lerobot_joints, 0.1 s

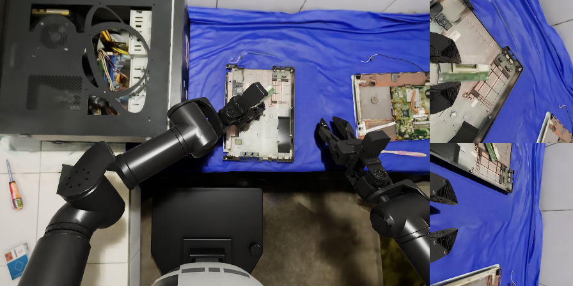R joints 22 -63 10 -105 -60 8 -10, 445 -395 57, 78 11 -61, 14 -99 0, 36. L joints -51 7 -77 -64 54 30 8, 520 -170 24, 45 -57 -69, -78 -62 0, 28. Camera 301 -1 843, 8 -3 -100, 1 -100 3
{"right_j1.pos": 22.0, "right_j2.pos": -63.0, "right_j3.pos": 10.3, "right_j4.pos": -105.0, "right_j5.pos": -59.9, "right_j6.pos": 8.4, "right_j7.pos": -9.7, "right_grip.pos": 39, "left_j1.pos": -50.7, "left_j2.pos": 6.6, "left_j3.pos": -76.9, "left_j4.pos": -63.6, "left_j5.pos": 53.7, "left_j6.pos": 30.4, "left_j7.pos": 8.0, "left_grip.pos": 30}

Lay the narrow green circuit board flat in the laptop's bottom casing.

{"right_j1.pos": 22.0, "right_j2.pos": -63.0, "right_j3.pos": 10.3, "right_j4.pos": -105.0, "right_j5.pos": -59.9, "right_j6.pos": 8.4, "right_j7.pos": -9.7, "right_grip.pos": 40, "left_j1.pos": -50.5, "left_j2.pos": 6.3, "left_j3.pos": -77.1, "left_j4.pos": -63.1, "left_j5.pos": 53.4, "left_j6.pos": 30.0, "left_j7.pos": 7.7, "left_grip.pos": 45}
